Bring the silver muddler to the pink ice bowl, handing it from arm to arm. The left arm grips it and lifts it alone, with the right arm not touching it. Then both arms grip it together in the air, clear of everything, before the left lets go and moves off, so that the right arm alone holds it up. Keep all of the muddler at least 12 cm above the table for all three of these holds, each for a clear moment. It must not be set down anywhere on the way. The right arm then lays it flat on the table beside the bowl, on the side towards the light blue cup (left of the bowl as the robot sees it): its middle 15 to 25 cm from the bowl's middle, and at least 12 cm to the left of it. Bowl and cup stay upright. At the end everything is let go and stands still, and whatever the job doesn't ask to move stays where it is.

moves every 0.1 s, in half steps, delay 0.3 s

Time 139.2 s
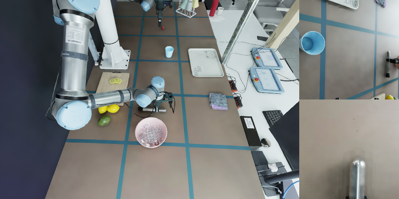C556 R509748390500600500493500400023 L520676546495576436495435424055

R500466500500500500513
R500428500
R498398498
R498376498
R498364498
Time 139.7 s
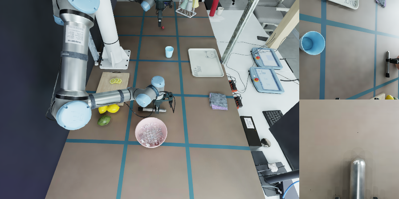C556 R509746390500600500493500400054 L520676546495576436495435424055

R498378498
R498394498
R498420498
R498442498
R498462498
